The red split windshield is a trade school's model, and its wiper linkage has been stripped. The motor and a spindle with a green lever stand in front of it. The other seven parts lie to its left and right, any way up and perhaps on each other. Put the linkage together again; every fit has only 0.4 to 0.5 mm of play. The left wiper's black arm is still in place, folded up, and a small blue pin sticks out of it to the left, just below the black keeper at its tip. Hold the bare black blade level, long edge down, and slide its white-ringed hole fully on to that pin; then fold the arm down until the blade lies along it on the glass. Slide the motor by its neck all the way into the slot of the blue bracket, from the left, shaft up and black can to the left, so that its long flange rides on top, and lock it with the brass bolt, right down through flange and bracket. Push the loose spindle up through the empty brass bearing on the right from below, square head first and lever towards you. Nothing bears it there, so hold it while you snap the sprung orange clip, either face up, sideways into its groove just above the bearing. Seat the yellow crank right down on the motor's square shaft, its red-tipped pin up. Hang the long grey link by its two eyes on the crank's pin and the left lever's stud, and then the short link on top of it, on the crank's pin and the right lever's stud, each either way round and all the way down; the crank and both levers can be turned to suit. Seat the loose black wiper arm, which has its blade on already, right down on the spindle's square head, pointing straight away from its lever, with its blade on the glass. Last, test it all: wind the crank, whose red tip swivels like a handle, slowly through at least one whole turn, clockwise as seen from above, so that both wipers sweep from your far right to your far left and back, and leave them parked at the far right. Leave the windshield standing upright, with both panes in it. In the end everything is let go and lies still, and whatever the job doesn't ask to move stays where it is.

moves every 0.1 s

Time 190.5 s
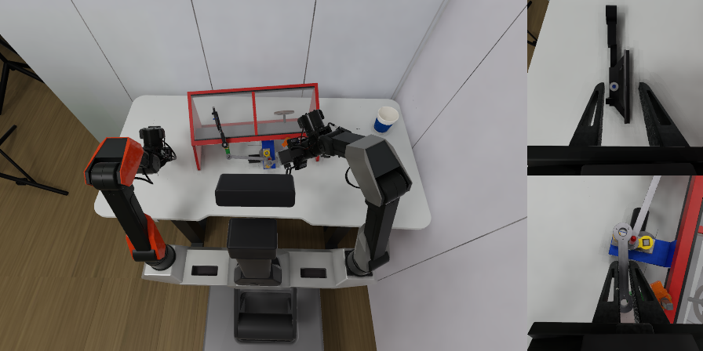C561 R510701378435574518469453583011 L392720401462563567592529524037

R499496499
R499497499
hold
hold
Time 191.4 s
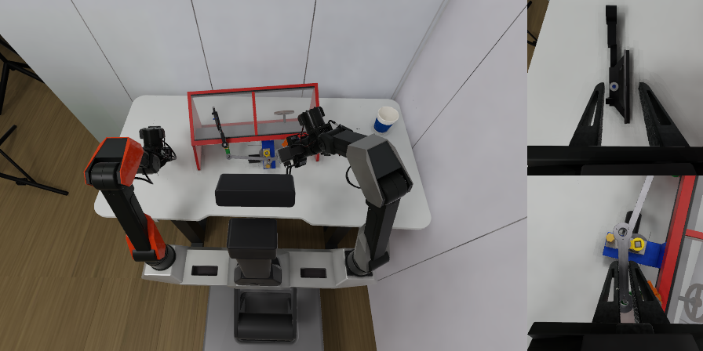C561 R509698379434573519469451581011 L392720401462563567592529524037

R500502509
R501505506
R501507504
R501505502
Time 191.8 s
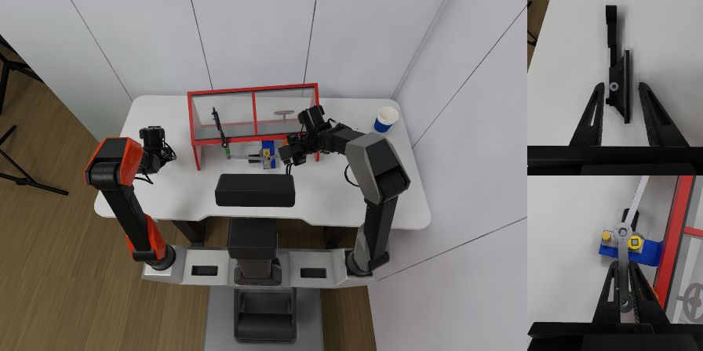C561 R509699382434573519469450581011 L392720401462563567592529524037

R501504501
R501503500
R501503500
R501503500
R501503500
R501502501
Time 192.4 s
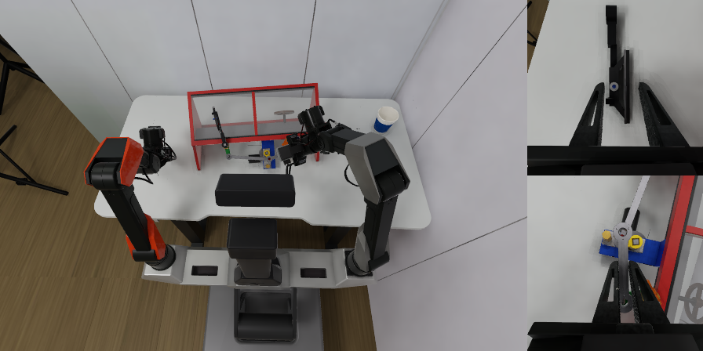C561 R509699382434573519469451581011 L392720401462563567592529524037

R500502500
hold
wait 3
R500501501
R500503503
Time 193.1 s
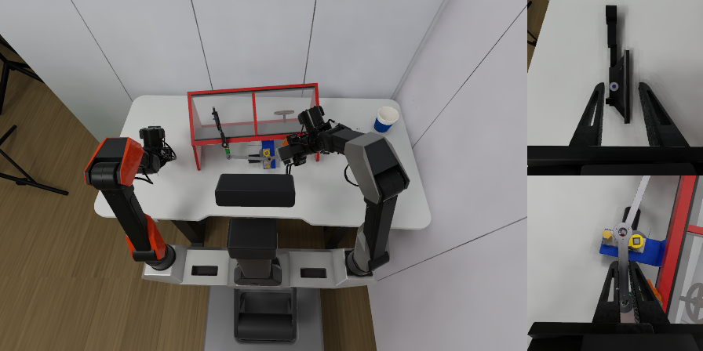C561 R509700382434573519469451582011 L392720401462563567592529524037

R500505503
R500505504
R501505503
R500505504
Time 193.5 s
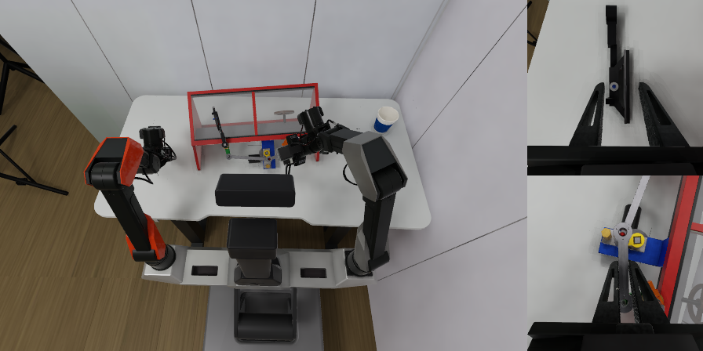C561 R509702383434573519469451581011 L392720401462563567592529524037

R501505504
R502505504
R505503504501502501491
R507500504501503501491
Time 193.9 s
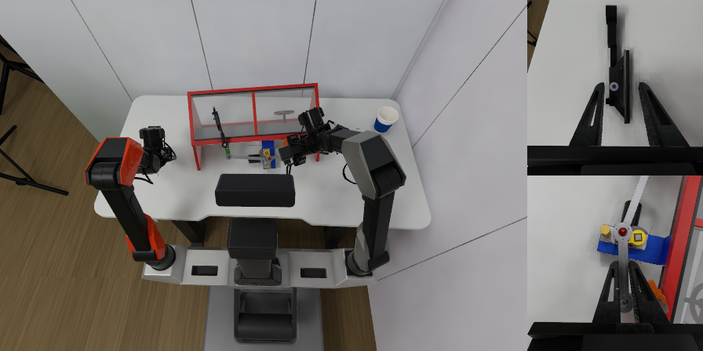C561 R510703384434572520470450581011 L392720401462563567592529524037

R506498503
R504498502
R502499501
R502499501
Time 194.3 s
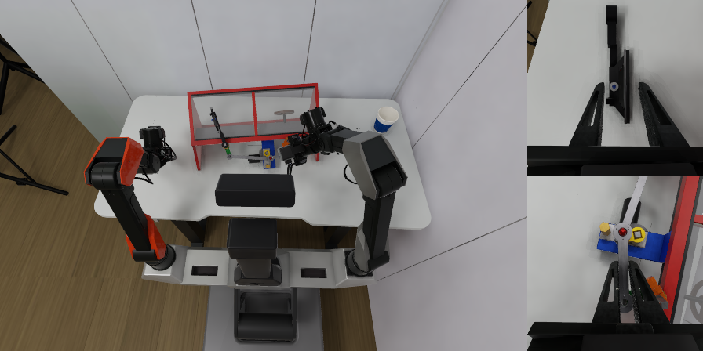C561 R510703384434572520471450581011 L392720401462563567592529524037

R502499501
R502498501
R502499501
hold
hold
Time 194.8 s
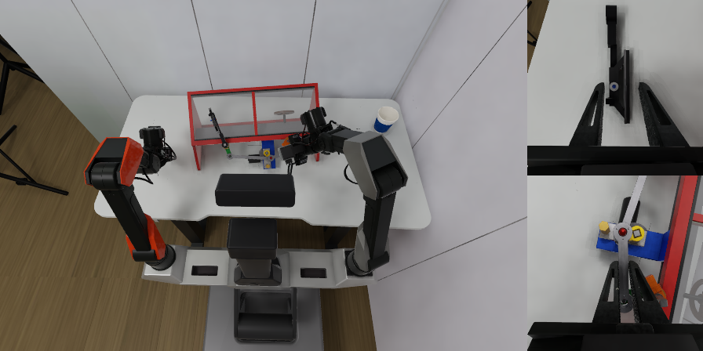C561 R511703385434572521471450582010 L392720401462563567592529524037

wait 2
R500503502
R500506503
R499508504
R499509505
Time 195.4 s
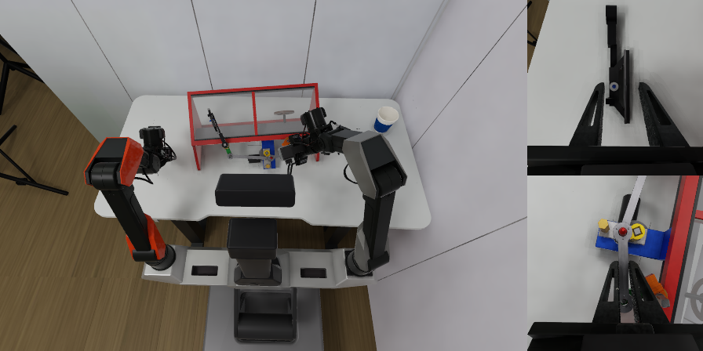C561 R511704385434572521471450582010 L392720401462563567592529524037

R499507504
R499506504
R499507504
R499507504
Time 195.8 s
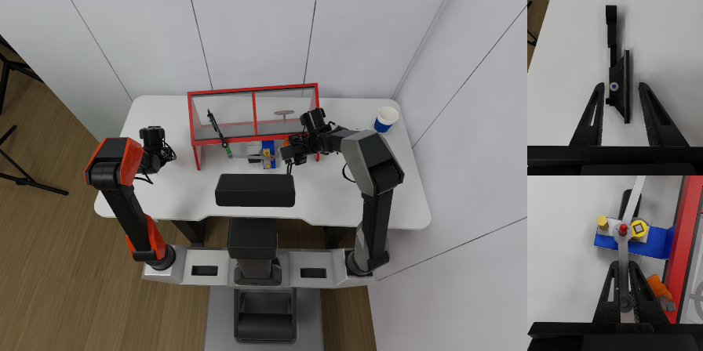C561 R511706387434572521472450582010 L392720401462563567592529524037

R499505502
R499502501
hold
hold
hold
R499502501
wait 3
R499501500500500500514 L497503507500500502500
R499501500500500500508 L493505514
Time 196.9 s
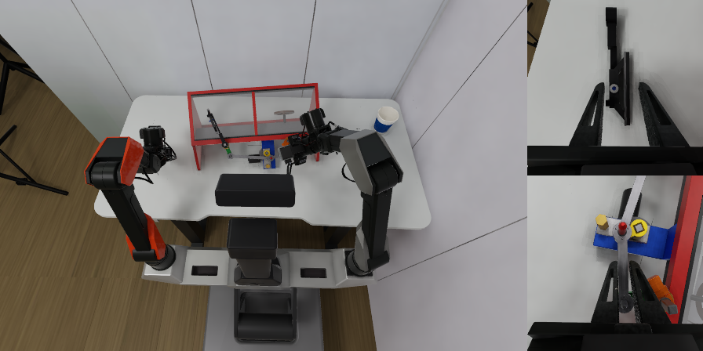C561 R511707387434572521472450582012 L392720402462563568592530524037

R500501500500500500505 L494505511
R504494497 L495504506
R507489496 L498502503
R508487496 L498501504
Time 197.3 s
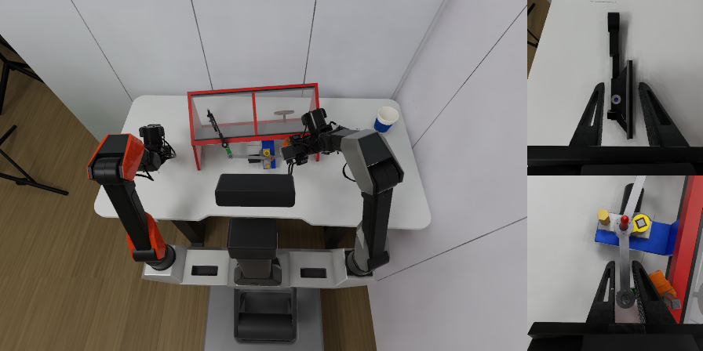C561 R512707387434572521472450582018 L390722405461563567592531525037

R506487497 L499502503
R505489498 L499501503
R504490498 L499501503
R504491498 L498501503
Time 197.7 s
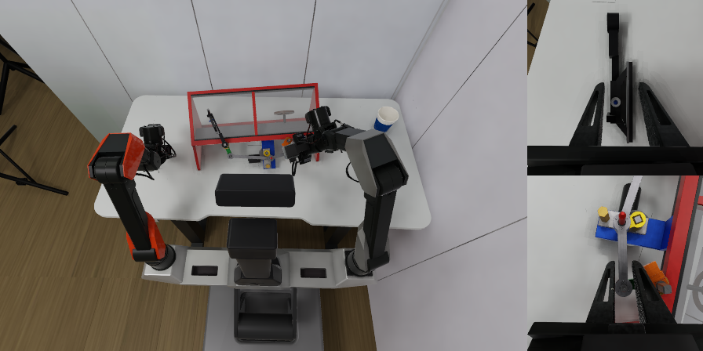C561 R515704387434572521472450582018 L390722406461563567592531525037

R504490498 L498502502
R504492498 L499501502
R502494498
R500496498
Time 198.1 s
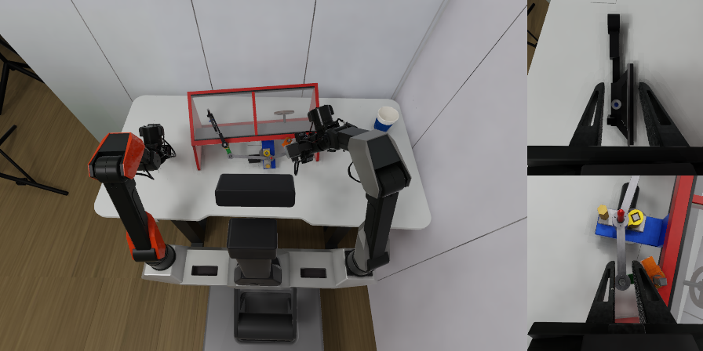C561 R516702386434572522472450582018 L390723406461563567592531525037

R499497498
R499497498
R499497498
R499497499
R499498499
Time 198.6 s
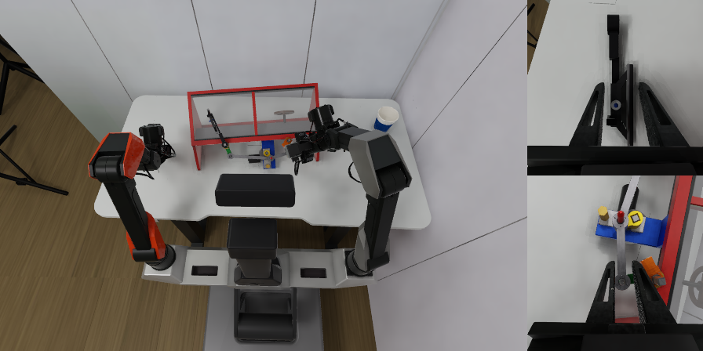C561 R516702386434572521472450582018 L390723406461563567592531525037

hold
hold
hold
L500500500500501501463
